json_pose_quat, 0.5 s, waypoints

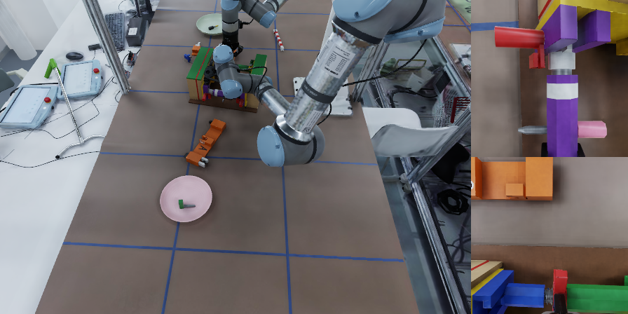R 456 -155 96, 0 0 -100, -98 18 0, 1. L 446 65 62, -6 -31 -95, -17 -93 32, 31. Camera 377 1112 1026, 3 -58 -82, -100 -4 0
{"right": {"position": [0.456, -0.155, 0.096], "rotation": [0.000, -0.641, 0.767, 0.002], "gripper": 0.001}, "left": {"position": [0.446, 0.065, 0.062], "rotation": [0.160, 0.983, -0.091, -0.018], "gripper": 0.031}}

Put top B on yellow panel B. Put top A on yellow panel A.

{"right": {"position": [0.453, -0.158, 0.122], "gripper": 0.000}, "left": {"position": [0.446, 0.066, 0.065], "rotation": [0.161, 0.983, -0.090, -0.019], "gripper": 0.046}}
